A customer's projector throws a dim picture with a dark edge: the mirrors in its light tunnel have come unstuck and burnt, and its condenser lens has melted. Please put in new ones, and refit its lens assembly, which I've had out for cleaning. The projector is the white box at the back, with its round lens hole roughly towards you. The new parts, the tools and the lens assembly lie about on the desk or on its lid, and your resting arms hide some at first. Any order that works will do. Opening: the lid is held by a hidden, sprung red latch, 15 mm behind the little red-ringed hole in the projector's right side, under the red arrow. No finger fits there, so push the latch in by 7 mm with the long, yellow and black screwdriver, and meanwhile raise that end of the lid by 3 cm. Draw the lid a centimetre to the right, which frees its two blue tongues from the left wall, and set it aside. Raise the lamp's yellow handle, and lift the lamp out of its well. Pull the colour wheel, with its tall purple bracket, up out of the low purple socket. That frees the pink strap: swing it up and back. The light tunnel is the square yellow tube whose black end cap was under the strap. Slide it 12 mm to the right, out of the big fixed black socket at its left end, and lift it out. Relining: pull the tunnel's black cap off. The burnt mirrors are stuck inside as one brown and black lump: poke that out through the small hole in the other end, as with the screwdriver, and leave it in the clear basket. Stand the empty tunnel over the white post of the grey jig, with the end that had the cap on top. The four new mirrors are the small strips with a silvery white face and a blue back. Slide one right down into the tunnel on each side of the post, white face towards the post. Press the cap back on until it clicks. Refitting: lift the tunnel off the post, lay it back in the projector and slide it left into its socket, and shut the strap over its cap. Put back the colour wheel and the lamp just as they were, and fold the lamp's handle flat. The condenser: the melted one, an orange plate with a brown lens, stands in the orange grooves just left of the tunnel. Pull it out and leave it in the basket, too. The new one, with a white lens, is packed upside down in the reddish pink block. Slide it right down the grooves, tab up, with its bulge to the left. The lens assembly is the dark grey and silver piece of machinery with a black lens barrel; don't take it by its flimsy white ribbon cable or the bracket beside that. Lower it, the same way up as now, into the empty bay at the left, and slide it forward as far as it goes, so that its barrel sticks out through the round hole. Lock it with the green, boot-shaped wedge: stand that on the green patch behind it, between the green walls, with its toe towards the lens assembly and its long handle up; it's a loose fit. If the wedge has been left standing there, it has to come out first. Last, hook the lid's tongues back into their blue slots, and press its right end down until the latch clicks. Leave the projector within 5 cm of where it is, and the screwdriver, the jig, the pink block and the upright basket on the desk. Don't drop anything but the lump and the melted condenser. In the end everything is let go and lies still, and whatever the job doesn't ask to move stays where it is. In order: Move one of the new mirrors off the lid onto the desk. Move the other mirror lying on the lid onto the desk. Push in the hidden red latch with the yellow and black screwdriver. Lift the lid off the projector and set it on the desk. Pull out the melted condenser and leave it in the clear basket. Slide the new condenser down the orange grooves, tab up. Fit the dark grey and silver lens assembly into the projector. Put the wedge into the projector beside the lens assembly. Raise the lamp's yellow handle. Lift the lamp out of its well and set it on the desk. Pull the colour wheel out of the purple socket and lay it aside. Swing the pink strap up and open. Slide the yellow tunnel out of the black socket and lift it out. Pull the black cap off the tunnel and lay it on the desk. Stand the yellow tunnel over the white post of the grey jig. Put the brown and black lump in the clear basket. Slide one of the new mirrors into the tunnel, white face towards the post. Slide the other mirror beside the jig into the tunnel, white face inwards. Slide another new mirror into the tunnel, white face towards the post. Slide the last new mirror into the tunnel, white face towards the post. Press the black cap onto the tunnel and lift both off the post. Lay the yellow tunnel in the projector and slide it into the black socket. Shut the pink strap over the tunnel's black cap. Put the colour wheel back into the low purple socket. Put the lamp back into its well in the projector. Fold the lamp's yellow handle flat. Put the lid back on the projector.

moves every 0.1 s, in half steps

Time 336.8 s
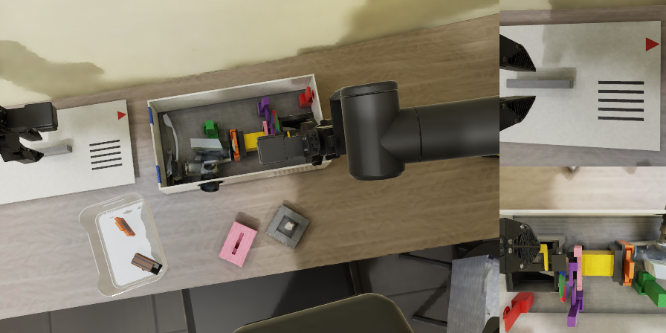C581 R525726298484598516485482597000e602626274 L384729295502600500516500401032e390624219

R500510496e496496502
R500500500
hold
hold
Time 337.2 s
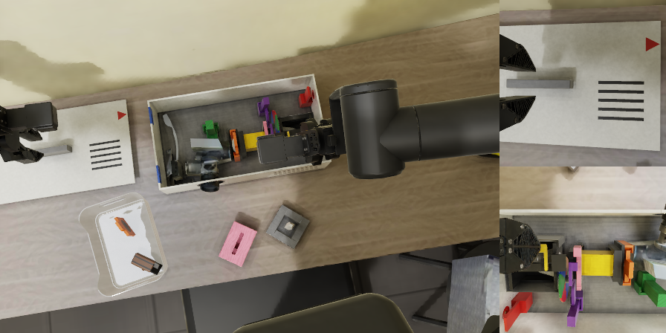C581 R525726298484598516485482597000e602624275 L384729295502600500516500401032e390624219

hold
hold
R504478496 L500510500
R511452491 L500520500
R534452501499498512500 L500530498
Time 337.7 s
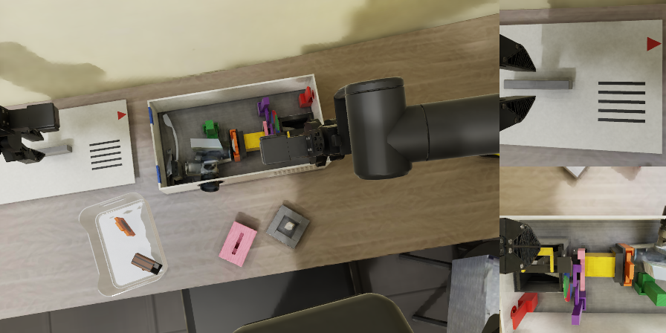C581 R526721297483597515485483597000e606622272 L384731295502600501516500401032e391625220

R555466511498496522500 L500532498
R581482509496500520500 L500532496
R578486505494498520500 L500528496500502498500
R576488507494498522500 L500526496
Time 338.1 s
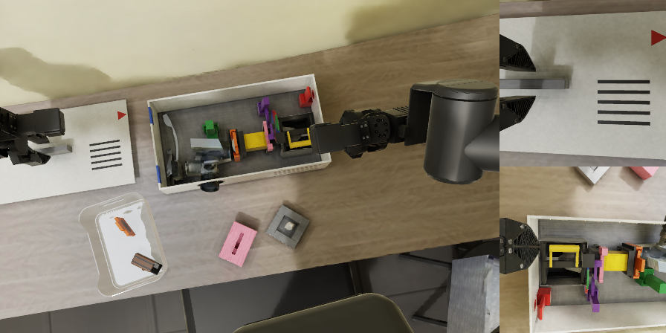C581 R539717299467594511484483597000e626618257 L384737295502600501515500401032e392627222

R577490509494500522500 L498524498
R553494509497502514500 L500516498
R553494511497502514500 L500512498
R560490507496496520500 L500510500
